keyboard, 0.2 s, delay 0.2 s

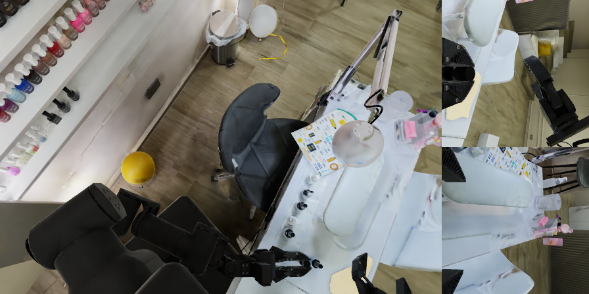R 462 767 -147, 47 56 68, 82 0 -57, 108. L 256 815 -158, 98 20 -2, -2 0 -100, 20. Camera 977, 0 97 24, 100 0 0

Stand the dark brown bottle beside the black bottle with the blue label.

L> d5 f26 s11 x20
